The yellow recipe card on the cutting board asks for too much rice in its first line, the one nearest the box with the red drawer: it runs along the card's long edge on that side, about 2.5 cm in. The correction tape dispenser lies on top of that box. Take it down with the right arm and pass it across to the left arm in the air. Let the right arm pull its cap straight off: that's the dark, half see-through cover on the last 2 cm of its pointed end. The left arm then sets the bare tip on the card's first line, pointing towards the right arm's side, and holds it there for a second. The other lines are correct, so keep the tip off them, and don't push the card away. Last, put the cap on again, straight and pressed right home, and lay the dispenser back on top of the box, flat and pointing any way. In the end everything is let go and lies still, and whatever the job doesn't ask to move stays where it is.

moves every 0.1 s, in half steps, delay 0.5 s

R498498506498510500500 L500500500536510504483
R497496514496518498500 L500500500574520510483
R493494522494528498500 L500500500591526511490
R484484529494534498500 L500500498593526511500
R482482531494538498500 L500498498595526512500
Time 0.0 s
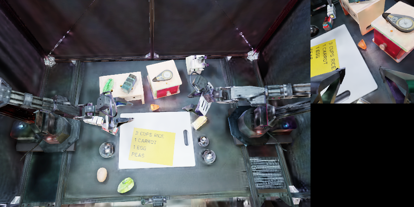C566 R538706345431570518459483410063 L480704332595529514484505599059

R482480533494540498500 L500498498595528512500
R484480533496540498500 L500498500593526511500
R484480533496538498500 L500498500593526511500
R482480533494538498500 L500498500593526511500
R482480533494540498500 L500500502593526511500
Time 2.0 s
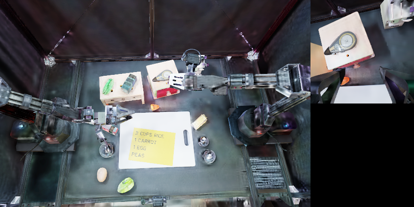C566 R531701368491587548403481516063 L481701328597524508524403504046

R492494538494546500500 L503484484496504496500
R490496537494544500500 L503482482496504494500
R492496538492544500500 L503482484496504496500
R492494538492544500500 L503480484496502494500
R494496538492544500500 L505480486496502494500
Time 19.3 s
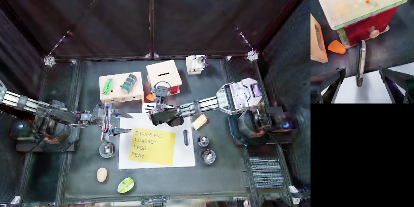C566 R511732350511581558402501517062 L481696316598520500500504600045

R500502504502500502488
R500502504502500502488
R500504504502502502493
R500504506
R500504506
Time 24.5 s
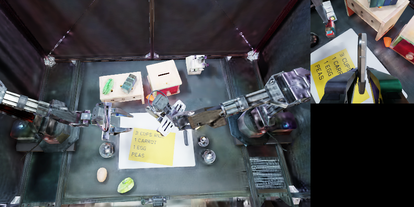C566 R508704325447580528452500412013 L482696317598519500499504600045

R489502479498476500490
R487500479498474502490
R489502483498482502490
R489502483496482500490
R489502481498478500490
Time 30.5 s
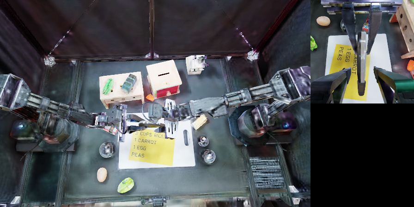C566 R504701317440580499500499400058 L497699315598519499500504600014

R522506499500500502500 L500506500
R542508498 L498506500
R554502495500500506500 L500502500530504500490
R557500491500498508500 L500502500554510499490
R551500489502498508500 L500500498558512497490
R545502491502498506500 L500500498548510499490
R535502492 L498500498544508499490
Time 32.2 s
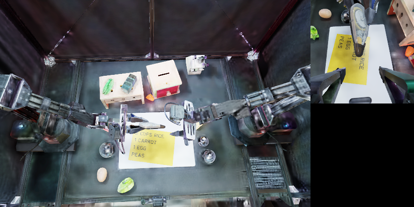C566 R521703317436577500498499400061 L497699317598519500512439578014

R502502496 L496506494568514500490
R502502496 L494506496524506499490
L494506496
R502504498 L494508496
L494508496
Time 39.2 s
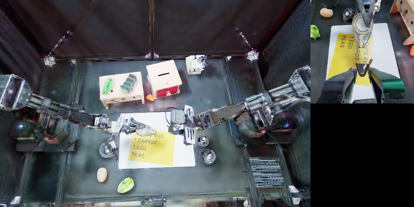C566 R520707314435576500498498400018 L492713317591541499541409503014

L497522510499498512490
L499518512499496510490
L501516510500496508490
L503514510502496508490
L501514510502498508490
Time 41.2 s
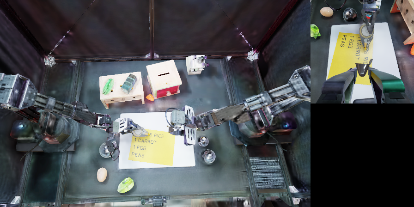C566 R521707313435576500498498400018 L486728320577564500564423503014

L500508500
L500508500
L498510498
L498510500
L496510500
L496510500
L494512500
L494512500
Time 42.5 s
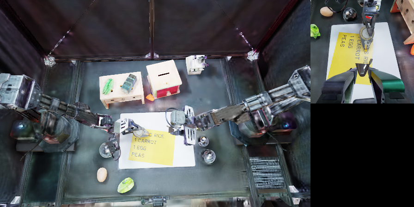C566 R521707313435576500498498400018 L487730321577563501563423503014

L490516499
L500500500500500500490
L500500500
hold
hold
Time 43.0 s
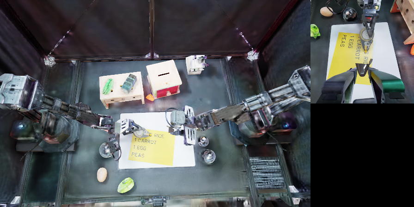C566 R521707313435576500498498400018 L487731321578563501563422504014

hold
hold
hold
hold
hold
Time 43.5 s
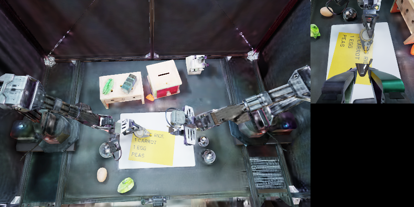C566 R521707313435576500498498400018 L488731321578563501562422503014

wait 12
L500472500500500498490
L500444500
L510418497499500484490
L522408493500500470490
L525424491500500470490
L525430485500502466490
L525434481500504462490
L517450481500504470490
R496500502 L515458483500504474490
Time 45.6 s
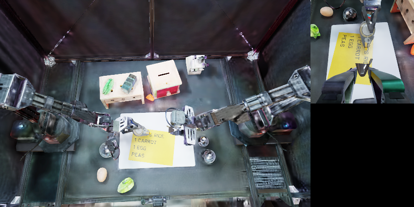C566 R521707313435576500498498400018 L489719321583556501556417505014

R492498502 L513462483499504476490
R490496501 L513466483499502478490
R488494499 L509476481499502482490
R486492501 L507482484501504486490
R484490501 L505486486501504488490
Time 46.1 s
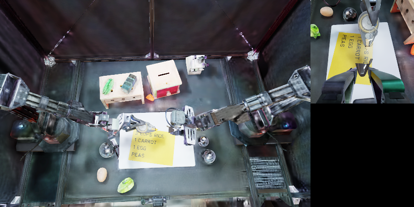C566 R521707313435576500498498400018 L493708320593538501537407505014

R482488501 L503488486501504488490
R482488503 L505488486501502488490
R482488503 L505488488501502490490
R484488501 L503492484500504492490
R486490501 L501498488
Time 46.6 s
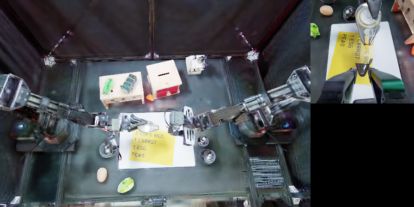C566 R520708313436577500498499400018 L496701319597523501523403505014

R490490501 L501500488
R490490501 L501502488
R490490501 L499504488
R492490502 L501502488
R494494500 L500502492
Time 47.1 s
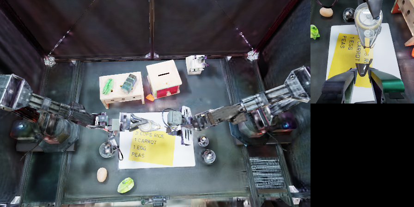C566 R518708313436577500498499400018 L497699319599517501517402505014

R496496500 L498502496
hold
hold
hold
hold
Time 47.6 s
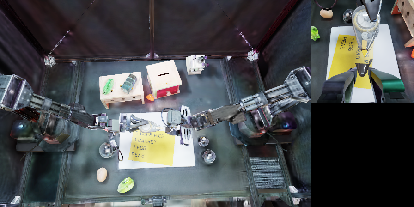C566 R517707313435576500498498400018 L497699318599517500517402504014

hold
R496500502
R492498504
R490500503
R490498501
R490498499
R490498499
R490498499
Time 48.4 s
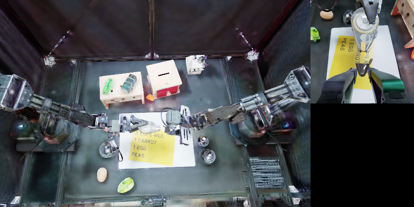C566 R516706314435576500498499400018 L497699317599517500517402504014

R490498501
R490498501
R490496499
R488492499
R490492499
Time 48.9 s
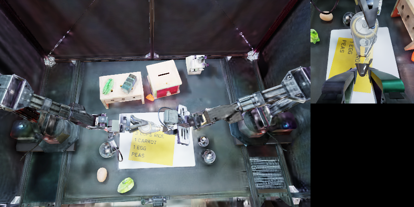C566 R514706314435576500498498400018 L497699317599517500517402504014

R488490499
R486490501
R484486501
R486486501
R490488499
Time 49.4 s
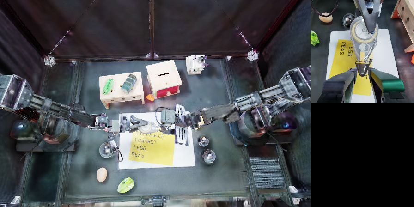C566 R512705314435576500498499400018 L497699317599517500517402504014

R492488502
R492488500
R492488500
R492488500
R494488500
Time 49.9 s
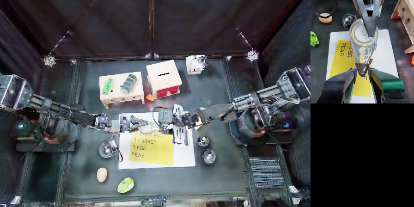C566 R510705314437577500498498400018 L497699317599517499517402504014

R492488500
R494488500
R492488500
R494488500
R492486500
R494488500
R492486500
R492488500
R492488500500500504527
R492488500500500504527
R494488500500500504521
hold
R504502500
R504502500
R504502500
R480498501500500500519
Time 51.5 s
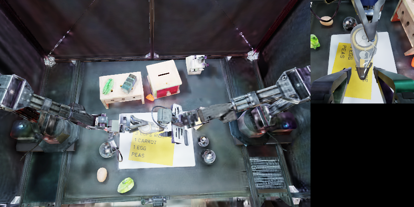C566 R509703314435576500498498400043 L497699317599517499517402504014

R462496500500500500519
R452496501500502498511
R462500502
R468500502
R472500502
R474500500
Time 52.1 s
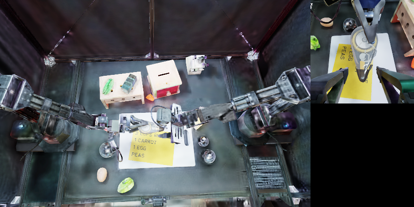C566 R506703314434576500498498400061 L497699317599517499517402504014

R478500501
R482502501
R482500501
R480500501
R484498501
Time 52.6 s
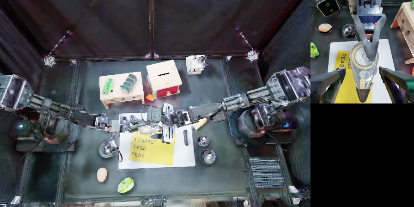C566 R499702314435576501497498400062 L497699317599517499517402504014

R490500499
R494500500
R498502498500500500460
R498502498500500500460
R498502496500498500460
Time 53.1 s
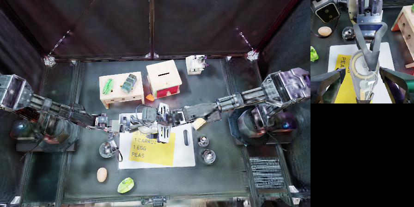C566 R495701314435576501497499400062 L497699317599517499517402504014

R498502496500498500460
R498502496500500500460
hold
hold
hold
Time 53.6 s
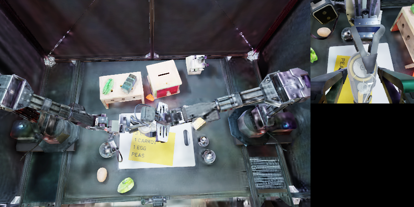C566 R495701314435576501497499400054 L497699317599517499517402504014

hold
L502498502500498500526
L502498500500500500526
L500502500500500500520
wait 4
L482498501
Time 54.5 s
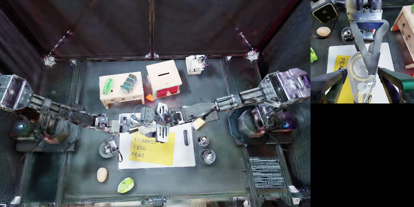C566 R495702314436576501497499400054 L496699317598517499517402504039

L464494500
L442490503
L428492502
R504498528500502498490 L426492500
R509498553500504496490 L426496500
R513496581500508496490 L446502499
R518494595498512496490 L466506498
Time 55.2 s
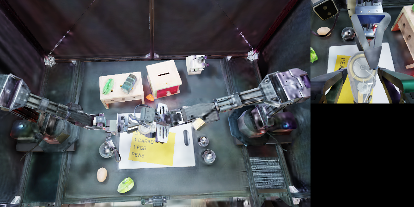C566 R495702314436576501497499400054 L491697318599516500516401505039

R523498591498510494490 L476512497
R525504588498510492490 L484510495
R525504586498510492490 L490510495
R527506586498510492490 L492512494
R527502588498510492490 L494514496
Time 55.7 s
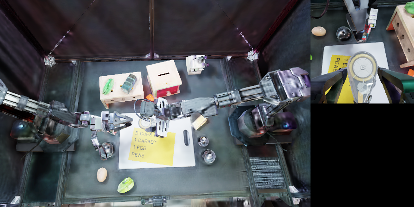C566 R495701324437577503495499400054 L480694318599515500515401505039

R525500588498508494490 L494514496
R521496585496508494490 L494512498
R519494585496510496490 L496510498
R517494585498510496490 L496508498
R517502585498510494490 L498504498
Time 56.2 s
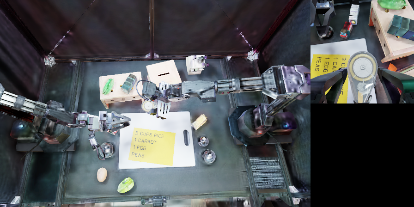C566 R499702344442581506488499401054 L479695318599516500516401505039

R517506583498510492490
R517508585496508492490
R517506585496508492490
R517520583498508494490
R517530579498508496490
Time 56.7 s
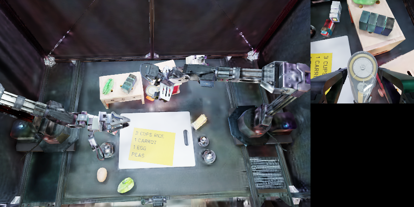C566 R503701360445583509482499402054 L478696318599517500517402504039

R516536571498506496490
R511524551
R508528535
R504530526
R505534522
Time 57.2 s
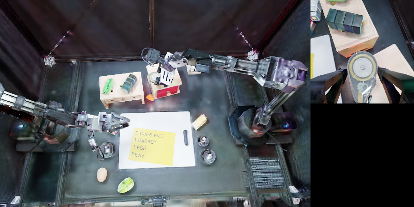C566 R506704378450586511477499403054 L478696318599517500517402505039

R509534521
R511532519
R513532513
R513532511
R513530511
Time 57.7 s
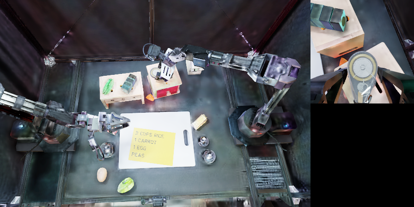C566 R506708385449585512476500403054 L478696318599517500517402505039

R513530511
R514528509
R514524505
R514518503
R514516503
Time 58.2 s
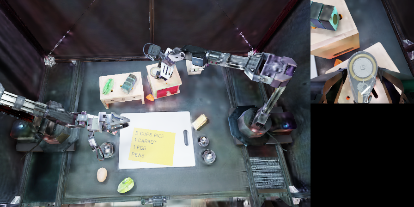C566 R506712388449585512476500403054 L478696318599517500517402505039

R512516501
R512514501
R512514501
R510510501
R506508500
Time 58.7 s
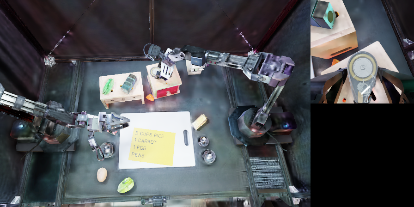C566 R506713389449585512476500403054 L478696318599517500517402504039

R504506500
R502502498
hold
hold
R500500500
R500502500
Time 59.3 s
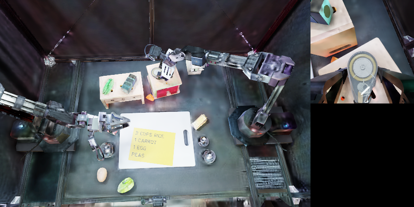C566 R508715389450586511475499403054 L478696318599517500517402504039

R500502500500500500514
R500502500500500500509
R500502500500500500508
hold
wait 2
R500474500
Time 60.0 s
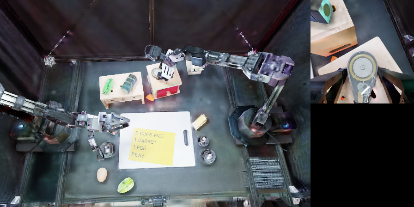C566 R508716389450586511475499403061 L478696318599517500517402504039

R500446500
R503434476506510504500
R503424454513520513500
R501440444515516511500
R504462428517514511500
R512478427519520511500
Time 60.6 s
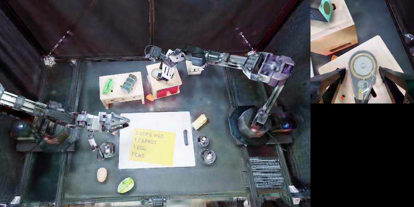C566 R509715388452587510476498403062 L478696318599517500517402504039

R510482430517518511500
R508484426519518509460
R510486426521522511460
R507486440519514509460
R499494448522516507471
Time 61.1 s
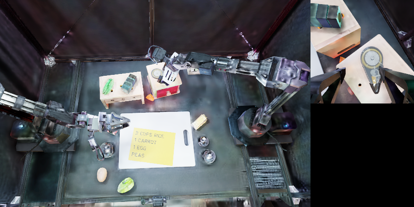C566 R512706376450582528456504410062 L478696318599517500517402504039

R497500456523526509484
R486514461527530512500
R474526466529528510500
R469532486530530508500
R458528498527532512500
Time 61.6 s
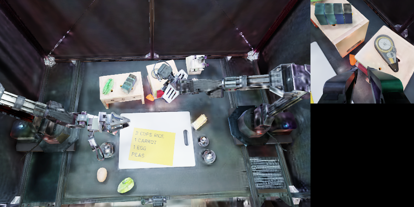C566 R513706364451575545441508420000 L478696318599517500517402504039

R452524499527532514500
R452524497527532516500
R454536499523528513500
R458540504519522511500
R464538506516516509500
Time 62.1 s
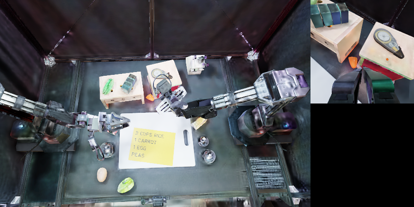C566 R509713358461562568421515441000 L478696318599517500517402504039

R472516502512508509500
R478510501508502506500
R480510503506500506500
R482512505504500506500
R484508505504500506500
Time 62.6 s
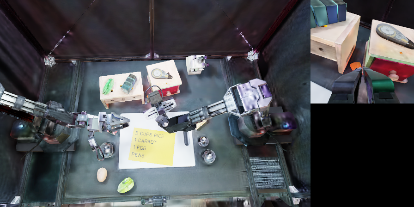C566 R502725360474549584409517463000 L478696318599517500517402504039

R484504505504498506500
R486500507504500504500
R486500507
R486498505504500506500
R486500507504500506500
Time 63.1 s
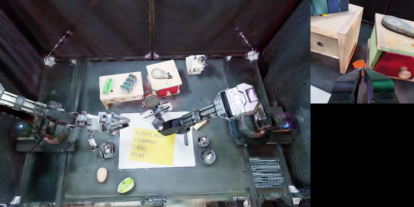C566 R500731360475547584408516463000 L478696318599517500517402504039

R486494505504500506500
R488488503504500504500
R490484503504500506500
R490484501504498504500
R490484503
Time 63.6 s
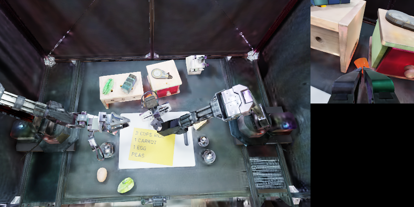C566 R499734361475547584408516463000 L478696318599517500517402504039

R492484502
R492486502
R496488500
R496490502
R496492500
R496492500
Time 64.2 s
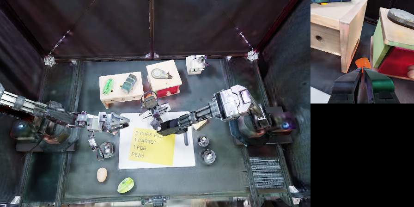C566 R498734361474546585409516463000 L478696318599517500517402504039

R500496500
R500496498
R500496498
hold
hold
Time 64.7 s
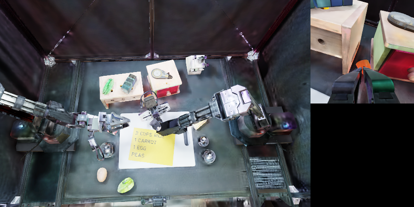C566 R497733361473546585409516463000 L478696318599517500517402504039

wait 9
R500502506
R497502512
R497502514
R497500518
R495500518
R495502514
R493502516
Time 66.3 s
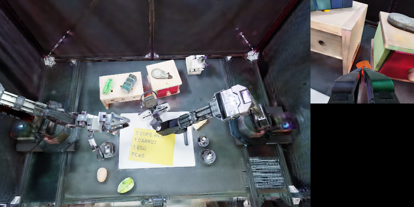C566 R497733362473546585408515463000 L478696318599517500517402504039

R493500516
R493504514
R493502516
R493504516
R495506516
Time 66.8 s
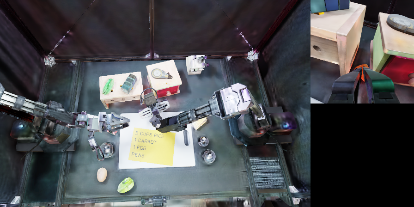C566 R497732365473546585408514463000 L478696318599517500517402504039

R495506518
R493508518
R493508516
R495510516
R495514518
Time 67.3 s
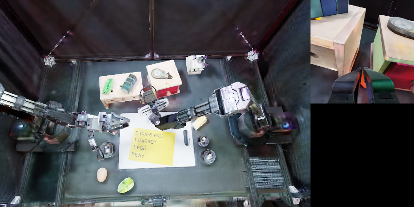C566 R496732368473546585408514463000 L478696318599517500517402504039

R495512514
R497520514
R497526512
R497526510
R498524508
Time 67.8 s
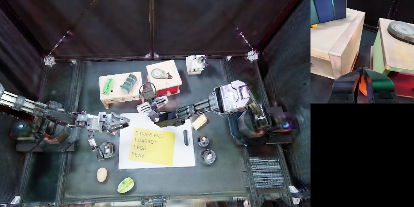C566 R495731370473545585408513463000 L478696318599517500517402504039

R498524504
R500524504
R500500500500500500500
R500500500
hold
